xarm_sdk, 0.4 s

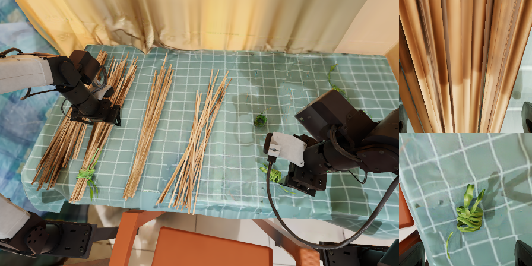R 196 -195 103, 6 24 -97, 96 -28 -1, 74. L 346 353 21, -1 0 -100, -3 -100 0, 91. Camera 61 -6 564, 43 6 -90, 7 -100 -4
right.set_servo_cartesian([195.5, -194.9, 102.8, -179.7, -14.3, 73.6])
right.set_gripper_position(637)
left.set_servo_cartesian([346.2, 352.8, 21.3, -179.8, 0.7, -1.5])
left.set_gripper_position(792)

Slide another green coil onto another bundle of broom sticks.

right.set_servo_cartesian([195.5, -194.9, 102.9, -179.7, -14.4, 73.6])
right.set_gripper_position(642)
left.set_servo_cartesian([349.1, 360.3, 66.1, -179.6, -1.3, -1.5])
left.set_gripper_position(796)
